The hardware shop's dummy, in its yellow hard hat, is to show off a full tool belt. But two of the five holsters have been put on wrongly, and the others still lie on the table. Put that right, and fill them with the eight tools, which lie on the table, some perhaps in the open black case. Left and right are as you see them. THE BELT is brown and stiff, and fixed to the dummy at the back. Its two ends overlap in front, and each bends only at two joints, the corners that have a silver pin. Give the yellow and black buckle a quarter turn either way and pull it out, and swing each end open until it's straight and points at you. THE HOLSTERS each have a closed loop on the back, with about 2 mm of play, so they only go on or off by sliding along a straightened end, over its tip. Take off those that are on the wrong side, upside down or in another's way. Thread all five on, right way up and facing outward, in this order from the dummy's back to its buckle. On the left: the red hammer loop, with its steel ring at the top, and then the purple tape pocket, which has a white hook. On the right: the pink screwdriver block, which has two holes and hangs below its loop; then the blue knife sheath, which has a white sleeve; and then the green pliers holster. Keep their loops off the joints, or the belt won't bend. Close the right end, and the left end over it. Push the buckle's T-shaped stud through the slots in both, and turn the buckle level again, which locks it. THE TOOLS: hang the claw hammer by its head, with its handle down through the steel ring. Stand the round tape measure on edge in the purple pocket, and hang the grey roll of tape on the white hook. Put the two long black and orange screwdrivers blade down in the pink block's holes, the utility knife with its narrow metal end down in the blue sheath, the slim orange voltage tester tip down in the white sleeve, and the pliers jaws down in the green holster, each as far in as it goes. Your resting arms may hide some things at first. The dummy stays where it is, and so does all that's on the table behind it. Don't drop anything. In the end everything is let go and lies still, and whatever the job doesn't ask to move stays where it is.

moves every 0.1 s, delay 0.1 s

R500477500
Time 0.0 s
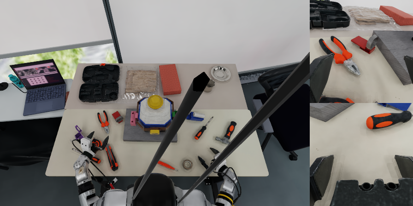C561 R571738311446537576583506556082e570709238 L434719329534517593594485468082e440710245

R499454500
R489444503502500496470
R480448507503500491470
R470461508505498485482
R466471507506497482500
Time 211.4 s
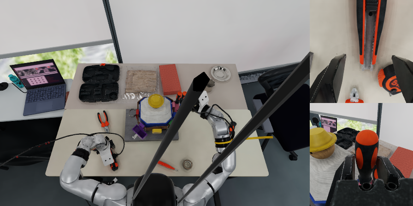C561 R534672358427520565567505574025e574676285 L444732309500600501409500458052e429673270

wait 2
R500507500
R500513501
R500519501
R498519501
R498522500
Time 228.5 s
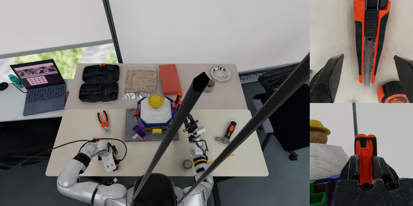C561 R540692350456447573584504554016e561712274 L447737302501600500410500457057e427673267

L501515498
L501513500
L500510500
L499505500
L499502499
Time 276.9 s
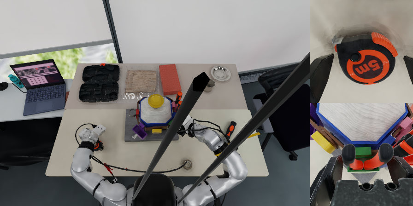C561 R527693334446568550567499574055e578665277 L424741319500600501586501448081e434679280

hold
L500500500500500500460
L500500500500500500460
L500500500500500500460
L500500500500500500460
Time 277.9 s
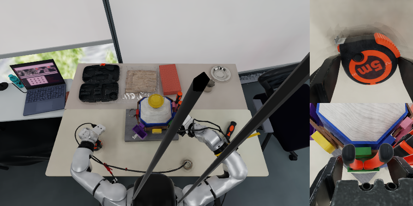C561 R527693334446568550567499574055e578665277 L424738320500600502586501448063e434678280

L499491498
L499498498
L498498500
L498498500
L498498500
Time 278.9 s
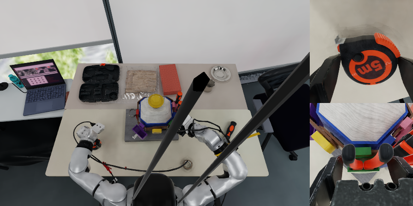C561 R527693334446568550567499574055e578665277 L424735319500600502586501448063e433675278

R500500500500500500520 L511490501507501495490
R500500500500500500520 L522479502513502491490
R500501500500500500517 L524482503512502491490
R511488489 L532481506513504489490
R522476479499499499500 L532477506516503488490
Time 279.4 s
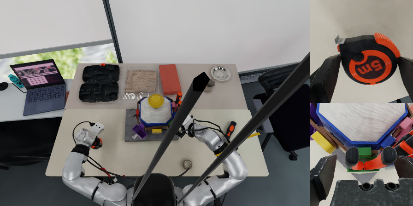C561 R528693334446568550567499574074e578664276 L428729320505599513585502448063e430672272

R528485479499494492478 L536471505519503485490
R528503487499489486478 L540469507520504483490
R530517495501487481489 L541468508520505483490
R531520499502487480500 L540469508521504483490
R530522500502486479500 L539471509521504483490
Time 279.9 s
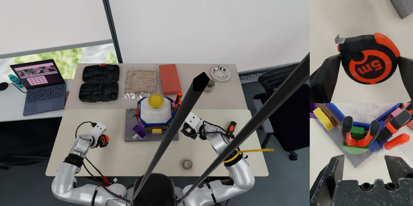C561 R539690328450574545557489581053e580662270 L439718321522590538584502446063e427666262

R530522500502486479500 L539472509521505482490
R531521500501486480500 L537473510521505482490
R531521500501486480500 L535476509521504482490
R531520500502486480500 L534480508520504482490
R532520499502486480500 L532481508520504483490
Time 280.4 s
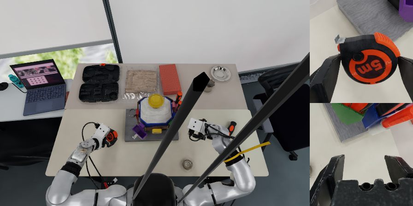C561 R551698329464585538532473591053e581663268 L453708324543568560581501441063e428660255

R531520499502486480500 L530482508520504483490
R531520499501486480500 L529483507519503483490
R531520499501486480500 L529486506519503483490
R531520499501486480500 L529488505519503483490
R531520498501486480500 L528489504519502484490
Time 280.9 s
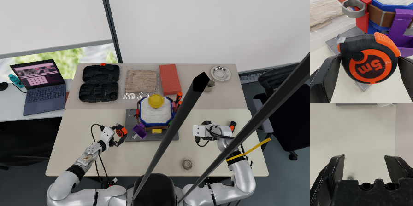C561 R563706329481591536502464593053e582664266 L466703327559537572577500437063e427663256

R531519498501486480500 L528489503519502484490
R531519499502486480500 L528491502519502484490
R532519498501486480500 L527493501519502484490
R531520498501486481500 L526496501519501485490
R531520498501486481500 L526497500519501485490e512554508
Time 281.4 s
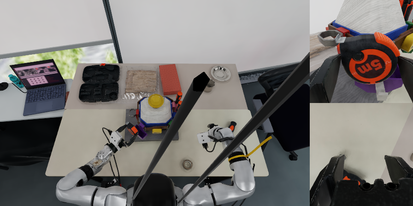C561 R576713330499593537472464589053e582665266 L479700329567502575575500433063e426678261

R530520498501486481500 L516497499513500490490e509536503
R530520498501486480500 L504495500507499496490
R530520498501486480500 L498492501504499499490
R530520498500486480500 L499495500
R530519498500486481500 L499495500
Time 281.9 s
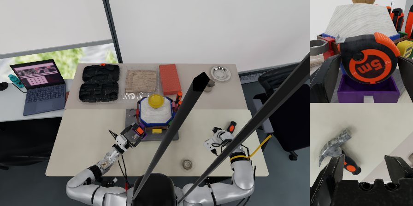C561 R588721330516589543444472578053e582667267 L485701329567486573574502433063e429690263

R530519497500486481500 L500495499
R521513496500491487500 L500496499
R519512497500492488500 L501498499
R519512498500492488500
R522513497500492487500
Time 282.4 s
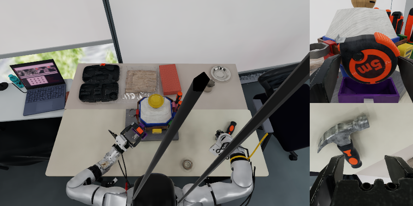C561 R597727331527583549427485566053e582669268 L485700329567484573574502433063e429690263

R516508496500495491500e502507498
R514507496500496493500e502507497
R511503500501496493500
R510500503502496493500
R511503500501497493500
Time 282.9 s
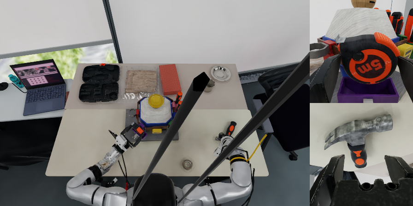C561 R603731330532579552420493559053e583672268 L485700329567484573574502433063e429690263

R511505498500497494500
R511506497500496494500
R512506496499497494500
R509504496499498496500
R507503496
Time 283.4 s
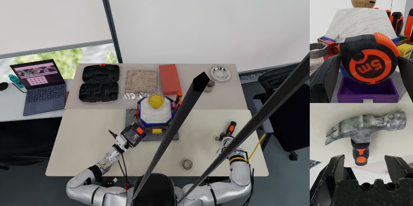C561 R605732332534576556416498555053e583673268 L485700329566484573574502433063e429690263

R505503495
R505503494
R504503495
R504502495
R503501496
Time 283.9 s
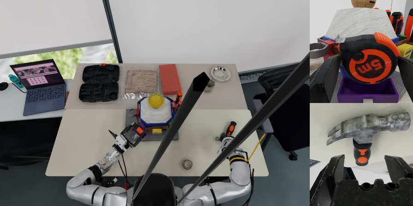C561 R606732331535576556416499554053e583673268 L485700329566484573574502433063e429690263

R502501497
R502500498
R502499499
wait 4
L500504500
L500507501499500500490
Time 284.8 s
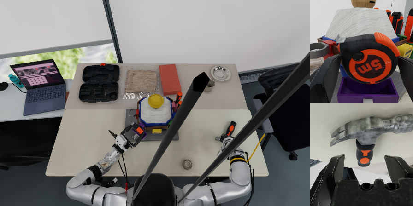C561 R607733330535576555416500554053e583673268 L485700329566484573574502433063e429691263

L499511502
L500513501
L500513501
L501512500
L501510500
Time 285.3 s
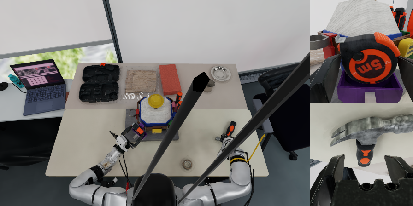C561 R607733330535576555416500554053e583673268 L485704330565484574575500434063e430693264

L501511500
L502511500
L502511500
L502509500
L502507500
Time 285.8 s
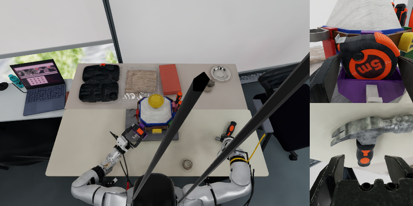C561 R607733330535576555416500554053e583673268 L485706330565483574575500434063e431696264

L502504500
L502503499
L502503499
L502503499
hold
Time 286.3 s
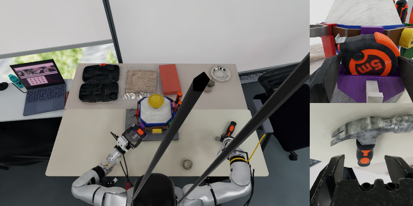C561 R607732330535576555416500554053e583673268 L485708330566484574575500434063e432696264

hold
R504511508500499499500
R507519515500498499500
R510521516500498499500
R511516511
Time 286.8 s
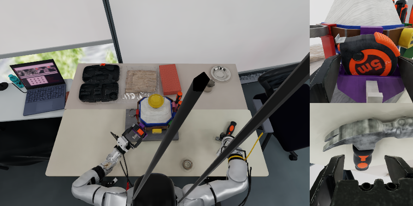C561 R607737334534576556415499553053e582677271 L485708330566484574575501434063e432696264

R510514508500499499500
R507509505
R504504502
hold
R497502500
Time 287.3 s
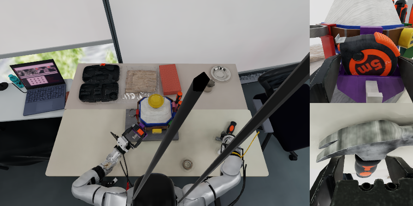C561 R611741337534575557415500552053e579682277 L485708330566484574575501433063e432696264

R497503500
R497503500499499500460
R500501500500500499460
R500501500500500500462
R500501500500500500471
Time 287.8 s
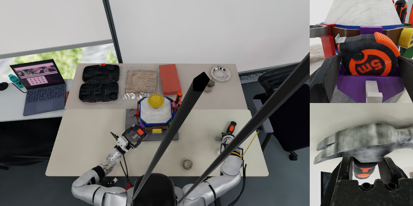C561 R610741337534575557414500551031e579682277 L485708330566484574575501433063e432696264

R500500500500500500471
R500500500500500500471
R499489500
R499477500
R498479501
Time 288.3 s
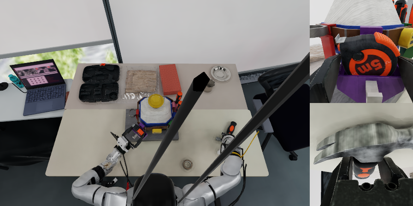C561 R609740337534576556414501551031e579681276 L485708330566484574575501433063e432696264

R501485503
R501493502
R502492503
R502492504503501500490
R502492504503501500490
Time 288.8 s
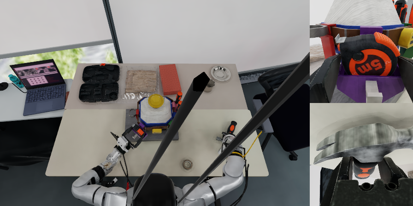C561 R609737336533577555414501551031e580679275 L485708330566484574575501433063e432696264

R502493503
R501495502
R500497502
hold
hold
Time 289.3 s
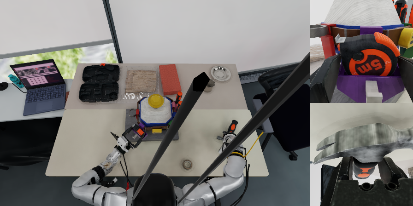C561 R610735337534575556414501551031e580678275 L485708330566484574575501433063e432696264

hold
hold
R487496493496497504490 L500500500500500500520
R474493486492494507490 L500500500500500500520
R467493484490493509490 L500500500499500500516
R462496482488492511490 L487496491
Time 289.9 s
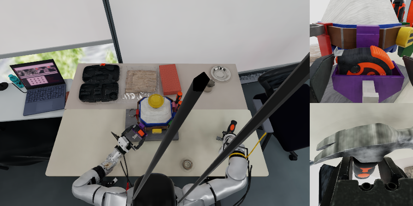C561 R606732334530579554413499549031e581675272 L486708330567485573574501432080e432696263

R460495481488492511490 L477493480
R464495481489492510490 L475491477501499499500
R462496481488492511490 L487488483507503500461
R461495480487491511490 L497488487511507502461
R464495481488492510490 L500492490511508504475
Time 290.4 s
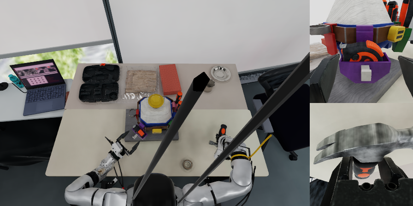C561 R592729327513589543409494540031e582669269 L480707322569485571572504431058e428691259

R463495480488492511490 L503495490510509505494
R461495479488492511490 L504495492511509505500
R464495480489492511490 L504496494511508505500
R462495479488491511490 L505496493511509506500
R461495478488491512490 L505496493512510506500
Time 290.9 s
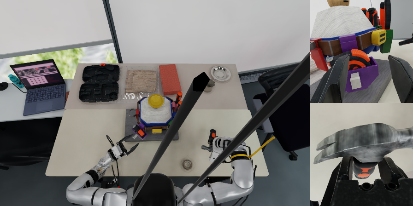C561 R578725319498596529406488533031e582667268 L483705318580480557560520422043e429692260

R462495480489491511490 L504496493510509505500
R461496479488491511490 L504497494511508505500
R460497477487491512490 L505496493511509506500
R461498478488491512490 L504496494511508505500
R461498477487490512490 L504496493511509506500
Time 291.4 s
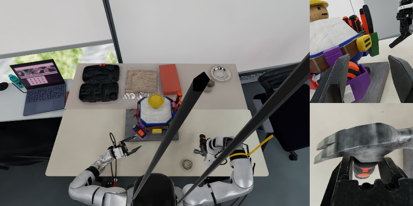C561 R565722312482597514406479527031e582666269 L486703314590480540545537418043e430694263

R459497476486489512490 L505497493511509506500
R461497478488490512490 L504496494510508505500
R461498476487491512490 L504497494510508505500
R460498475487490512490 L505496494511509505500
R462497478488491512490 L504496495511508505500
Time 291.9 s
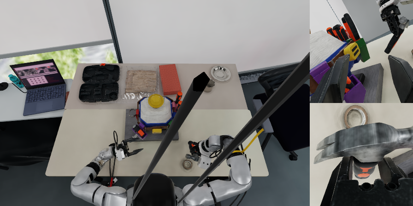C561 R551721304469595496407470521031e581667271 L490702311596484522528552419043e431694266

R462497477488490512490 L504496494511509505500
R460498476487490513490e497512512 L504496493511510505500
R463497477488491512490e497512511 L504496495510508504500
R461495478488491513490 L504498494510508505500
R459493479489490513490 L505498493511509505500
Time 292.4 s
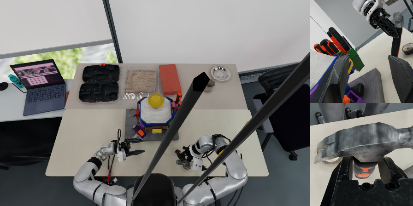C561 R537721296458588477410461518031e579670275 L493701307599490505510566426043e433694270

R463495478489491512490 L505497495510508504500e504503506
R465496476488491512490 L505497495510509504500e505503506
R462496474487491514490 L505495495511509505500
R464496476487491513490 L503495497510507505500
R478496483492494509490 L505495495511509505500
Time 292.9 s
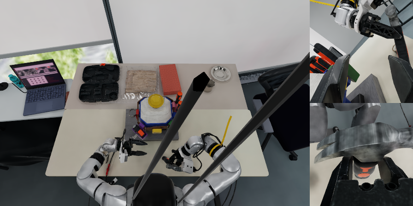C561 R523720289450577461414451514031e576674281 L496701304599499488493577436043e435694274

R489496490495497506490 L507495492513512505500
R494496492497498504490 L509494491515514506500
R494496492497497504490 L508497490515513507500
R494496492497497504490 L508497490515513507500
R495496492497497504490 L509496489515514507500
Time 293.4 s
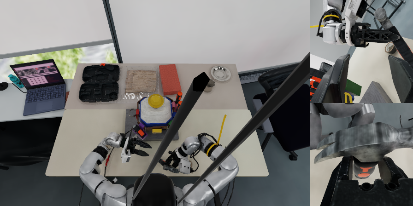C561 R520720287448574457415449515031e575675283 L500699300594514470474586457043e438692280

R495496493497498503490 L509495490515515507500
R497498495498498502490 L509496490514515507500e511496513
R498499497 L509496490514514507500e511496512
L509493492514513506500
L509492493515514506500
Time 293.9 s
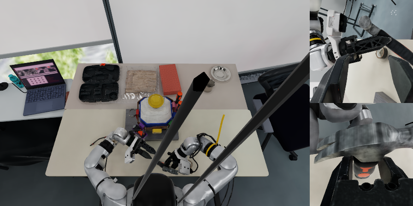C561 R519719285447571454417447514031e575676283 L505699295582534454455588485043e442689286

L509495491515514507500
L509496490514514507500
L509496491514514507500
L509496492513513507500
L507496493511511506500e512477510
